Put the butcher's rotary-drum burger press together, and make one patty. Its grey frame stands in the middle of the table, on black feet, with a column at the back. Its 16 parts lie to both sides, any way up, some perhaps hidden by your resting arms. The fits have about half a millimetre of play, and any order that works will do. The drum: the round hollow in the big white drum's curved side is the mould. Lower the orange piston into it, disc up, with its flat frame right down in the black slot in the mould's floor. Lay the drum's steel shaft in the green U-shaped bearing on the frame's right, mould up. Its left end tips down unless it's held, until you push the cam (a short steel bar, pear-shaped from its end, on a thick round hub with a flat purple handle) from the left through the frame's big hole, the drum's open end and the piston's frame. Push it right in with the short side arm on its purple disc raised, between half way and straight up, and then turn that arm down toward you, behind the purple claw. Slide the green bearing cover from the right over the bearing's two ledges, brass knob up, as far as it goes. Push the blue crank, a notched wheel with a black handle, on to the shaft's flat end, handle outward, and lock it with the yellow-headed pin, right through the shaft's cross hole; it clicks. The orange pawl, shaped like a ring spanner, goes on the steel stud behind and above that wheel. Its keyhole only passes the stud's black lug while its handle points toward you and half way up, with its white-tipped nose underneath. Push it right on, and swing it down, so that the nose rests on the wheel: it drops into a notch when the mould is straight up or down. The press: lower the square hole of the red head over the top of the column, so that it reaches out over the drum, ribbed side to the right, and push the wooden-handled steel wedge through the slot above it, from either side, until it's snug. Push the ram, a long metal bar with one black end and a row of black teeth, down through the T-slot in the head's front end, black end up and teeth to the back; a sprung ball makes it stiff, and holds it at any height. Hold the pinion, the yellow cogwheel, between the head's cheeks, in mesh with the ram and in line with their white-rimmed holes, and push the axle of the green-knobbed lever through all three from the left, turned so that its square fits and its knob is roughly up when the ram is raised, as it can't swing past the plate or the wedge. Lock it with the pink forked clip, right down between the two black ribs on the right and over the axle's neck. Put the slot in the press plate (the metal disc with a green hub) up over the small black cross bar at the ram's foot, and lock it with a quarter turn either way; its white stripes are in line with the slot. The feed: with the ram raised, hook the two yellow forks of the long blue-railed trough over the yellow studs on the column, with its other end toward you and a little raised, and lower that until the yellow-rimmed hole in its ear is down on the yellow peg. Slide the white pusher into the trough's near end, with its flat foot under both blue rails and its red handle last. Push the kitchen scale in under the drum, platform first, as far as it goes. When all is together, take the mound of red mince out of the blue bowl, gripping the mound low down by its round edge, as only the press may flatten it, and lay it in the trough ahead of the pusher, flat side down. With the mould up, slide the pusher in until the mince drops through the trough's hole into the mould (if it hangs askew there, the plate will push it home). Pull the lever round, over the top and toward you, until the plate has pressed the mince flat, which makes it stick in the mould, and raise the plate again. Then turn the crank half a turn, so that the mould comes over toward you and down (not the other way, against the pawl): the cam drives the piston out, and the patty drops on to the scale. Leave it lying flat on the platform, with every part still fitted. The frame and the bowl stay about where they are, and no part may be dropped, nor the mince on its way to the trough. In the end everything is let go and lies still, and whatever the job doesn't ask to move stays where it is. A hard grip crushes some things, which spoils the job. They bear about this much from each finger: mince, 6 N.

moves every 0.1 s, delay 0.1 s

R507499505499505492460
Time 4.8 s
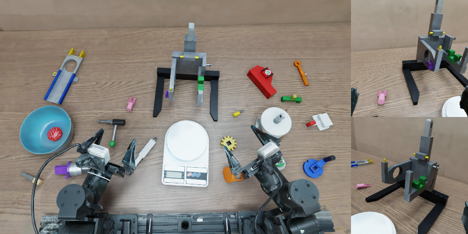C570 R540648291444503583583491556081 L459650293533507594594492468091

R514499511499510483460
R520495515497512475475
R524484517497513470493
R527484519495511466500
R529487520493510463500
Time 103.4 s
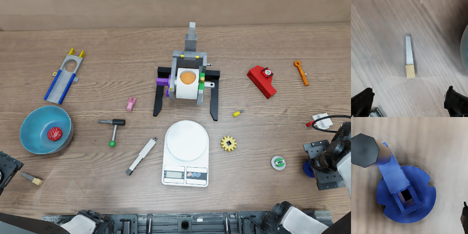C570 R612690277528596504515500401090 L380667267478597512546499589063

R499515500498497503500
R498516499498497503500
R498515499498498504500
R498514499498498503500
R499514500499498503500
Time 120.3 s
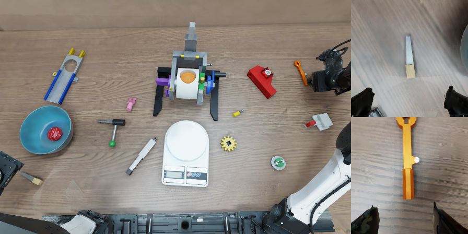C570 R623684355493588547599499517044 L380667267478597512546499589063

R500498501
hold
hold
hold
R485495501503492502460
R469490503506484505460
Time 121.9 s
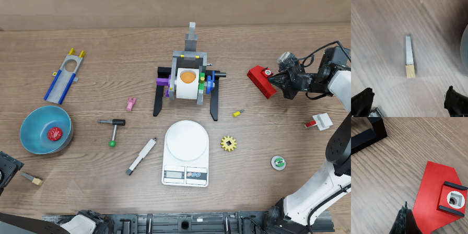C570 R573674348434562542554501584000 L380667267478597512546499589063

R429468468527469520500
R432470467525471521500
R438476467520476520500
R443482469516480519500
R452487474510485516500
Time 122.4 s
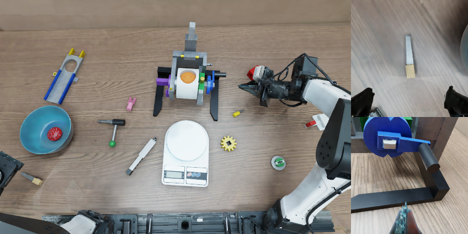C570 R547671339411536527523483596000 L380667267478597512546499589063

R460491478504489513500
R468493485502494509500
R474495489500496507500
R480496490498498505500
R484496491498498504500
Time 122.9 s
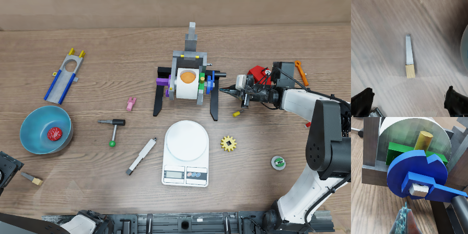C570 R533670338406526522513469594000 L380667267478597512546499589063

R491497490496499504500
R496498490495500503500
R499499489495500503500
R499499490495500503500
R499498490496500502500
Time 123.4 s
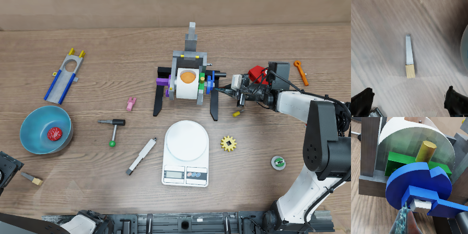C570 R532670338406525522514470594000 L380667267478597512546499589063

R499498490496500502500
R499496492498499502500
R500493496
R500492498
R500494498
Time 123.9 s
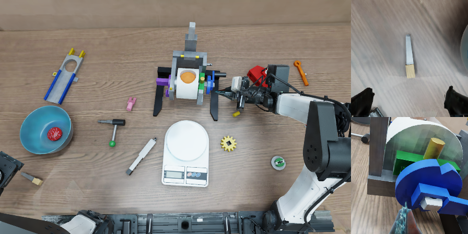C570 R531670336405524520514473595000 L380667267478597512546499589063

R500497499
hold
hold
hold
hold
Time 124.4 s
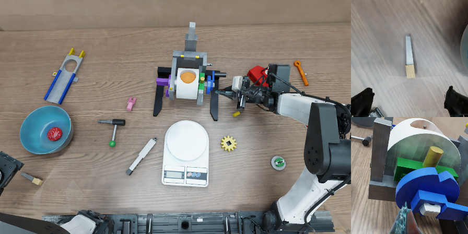C570 R531669336405524520514473595000 L380667267478597512546499589063

R497501500498501500500
R492501501497501501500
R490501501
R490501501498500500500
R493502502
R495502503
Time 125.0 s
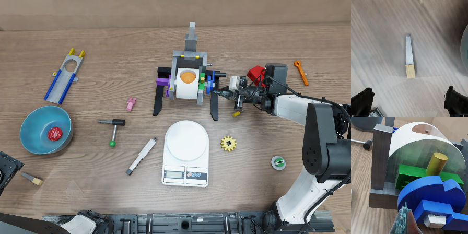C570 R529669335404522519513475596000 L380667267478597512546499589063

R495503503
R495503503
R495504503
R495504503
R495504504
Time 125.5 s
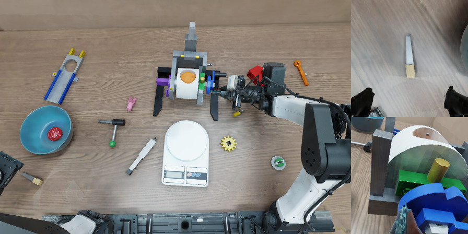C570 R527669336404522519513475596000 L380667267478597512546499589063

R494504503
R493503503502501499500
R493502503504500499500
R497503502
R501503501
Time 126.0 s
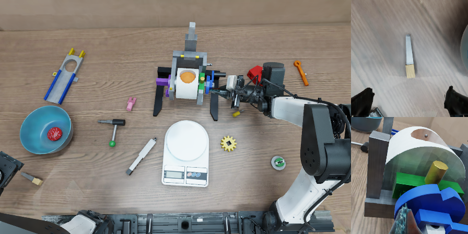C570 R527668336404521520514473595000 L380667267478597512546499589063

R503503501
R506503502501500498500
R508502503501501499500
R507499506504501499500
R507497507504501499500
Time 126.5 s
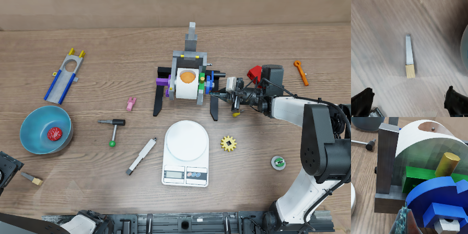C570 R527670334404523519513478597000 L380667267478597512546499589063

R505497507504500499500
R504496507505500499500
R503495509506500500500
R503494509506501500500
R503495508505501500500
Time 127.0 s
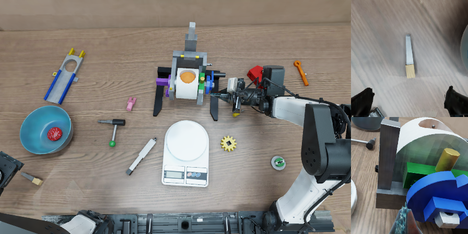C570 R528670335405523519513476596000 L380667267478597512546499589063

R502498505
R501499503
hold
hold
hold
